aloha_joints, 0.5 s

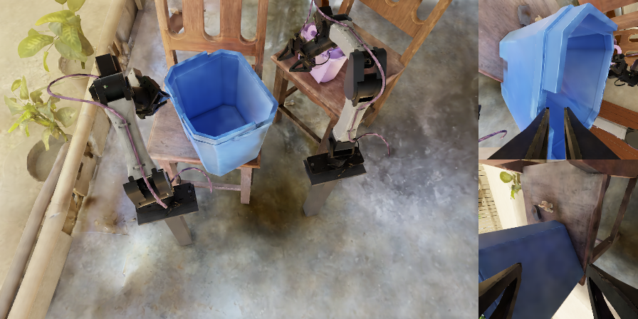R joints -3 95 78 -63 -46 18, 334 -207 205, 16 72 -68, -22 -64 -73, 66. L joints 8 60 85 -93 40 -27, 176 226 344, 38 -60 -71, 29 -65 70, 14. Camera -469 160 1166, 44 -11 -89, -23 -97 0
[0.140, 1.051, 1.491, -1.617, 0.701, -0.469, 0.16, -0.060, 1.649, 1.356, -1.093, -0.810, 0.315, 0.73]

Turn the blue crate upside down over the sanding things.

[0.138, 1.039, 1.499, -1.586, 0.803, -0.463, 0.15, -0.055, 1.632, 1.351, -1.085, -0.830, 0.314, 0.74]
